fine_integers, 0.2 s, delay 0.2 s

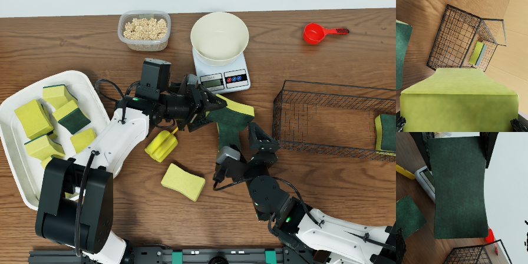R 274 -52 162, 95 24 -20, 29 -44 85, 90. L 348 8 164, 13 -86 -49, 28 -44 85, 50. Camera 17 26 915, 34 3 -94, -1 -100 -4
27387,-5247,16220,16776,12801,15889,8986,34795,846,16357,20485,3778,-402,4995

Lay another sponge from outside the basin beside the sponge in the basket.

27256,-5172,15965,16468,12974,15639,9048,34690,1066,16595,20277,3789,-559,4640
